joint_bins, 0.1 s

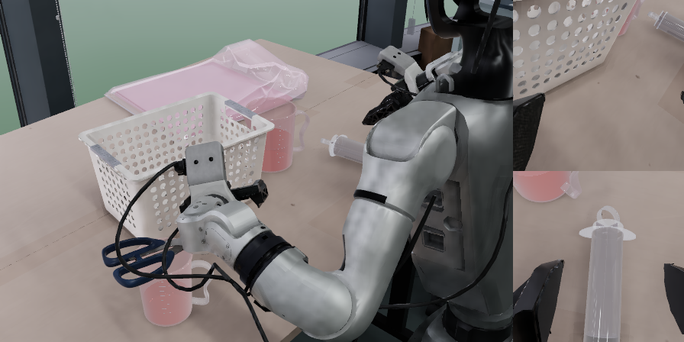R joints -10 -50 -23 -36 88 76 -30, 276 -204 108, 74 16 -66, 20 -98 -1, 66. L joints 0 46 21 -18 -41 39 -55, 259 167 114, 57 -75 -34, -71 -65 26, 84. Camera -294 655 602, 61 -60 -52, -70 -72 0

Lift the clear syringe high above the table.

122 129 138 135 124 129 127 202 128 128 128 128 128 128 128 255
